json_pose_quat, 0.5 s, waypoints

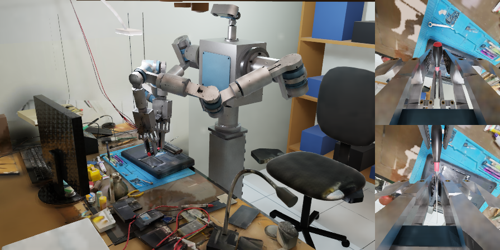R 369 -43 140, 9 4 -99, 46 -89 1, 7. L 436 -8 137, -22 -12 -97, 47 -88 0, 26. Camera 1094 1239 773, -53 -78 -34, -83 56 0
{"right": {"position": [0.369, -0.043, 0.140], "rotation": [0.008, -0.970, -0.239, -0.050], "gripper": 0.007}, "left": {"position": [0.436, -0.008, 0.137], "rotation": [0.030, 0.963, 0.239, -0.122], "gripper": 0.026}}

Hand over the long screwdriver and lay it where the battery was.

{"right": {"position": [0.369, -0.042, 0.140], "rotation": [0.009, -0.970, -0.239, -0.050], "gripper": 0.035}, "left": {"rotation": [0.030, 0.963, 0.239, -0.123], "gripper": 0.010}}
